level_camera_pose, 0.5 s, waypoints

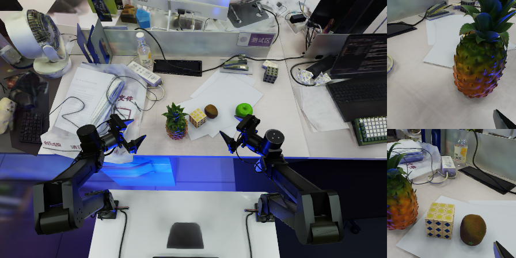R 153 759 408, -72 16 68, 68 -5 73, 88. L -213 790 409, 75 24 62, 64 -1 -77, 88. Camera 911, 2 89 46, 100 -2 0
R538690352428516568568495573088 L447698352575524562564499423088

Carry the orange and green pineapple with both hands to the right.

R516699360405530511511499599088 L460701357594532515516497401088
